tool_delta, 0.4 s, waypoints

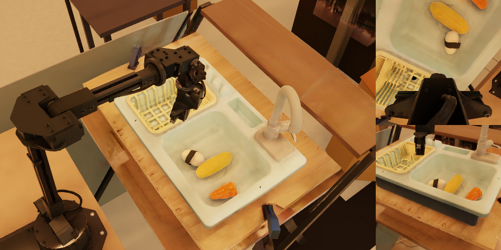R -15 642 509, -9 100 -2, -42 -6 -90, 0. Camera 776, 0 80 60, 100 0 0

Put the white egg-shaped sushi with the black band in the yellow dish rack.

R546528526497507510555
